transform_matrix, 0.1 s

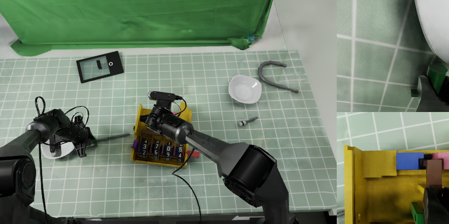R 343 13 75, 37 -4 -93, -12 -99 -1, 15. L 289 279 15, 6 -19 -98, 97 24 1, 16. Camera -1 -1 860, 44 0 -90, 0 -100 0
right matrix: 0.921 -0.124 0.369 0.343 -0.119 -0.992 -0.038 0.013 0.371 -0.009 -0.929 0.075; gripper: 0.015
left matrix: -0.228 0.972 0.060 0.289 0.953 0.236 -0.192 0.279 -0.201 0.014 -0.980 0.015; gripper: 0.016

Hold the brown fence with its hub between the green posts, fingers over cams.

right gripper: 0.000
left matrix: -0.223 0.973 0.065 0.291 0.954 0.232 -0.191 0.278 -0.201 0.019 -0.979 0.033; gripper: 0.000
